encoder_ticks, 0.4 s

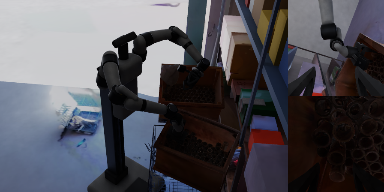R joints -71 34 -81 -90 9 29 -71, 461 -85 962, -24 7 -97, 94 27 -21, 48. L joints -77 71 -86 -94 -2 -70 3, 399 125 1212, 9 -99 -13, -45 7 -89, 56. Torso joints 706. Base. Camera 1075 -1150 2114, -51 65 -56, 79 61 0
1236,2431,1130,1021,2145,2374,1235,48,1174,2852,1070,984,2028,1247,2084,56,706,0,0,2048

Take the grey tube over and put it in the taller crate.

1236,2432,1130,1017,2144,2374,1239,49,1229,2817,1155,1033,2022,1197,2030,56,706,0,0,2048
